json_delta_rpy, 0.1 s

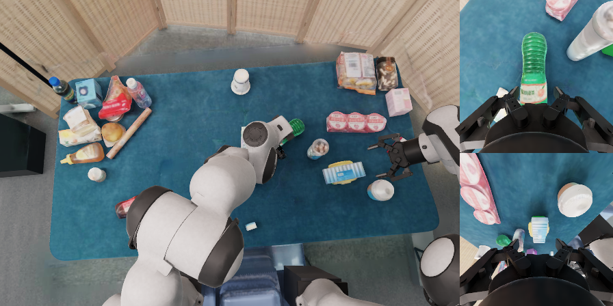R 456 -401 146, -10 59 -80, -98 -21 -3, 85. L 546 -88 34, 20 -30 -93, -82 -58 1, 80. Camera 239 75 1100, 24 0 -97, 2 -100 0

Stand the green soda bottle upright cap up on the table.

{"right": {"position": {"x": 0.2, "y": -0.6, "z": 3.4}}}
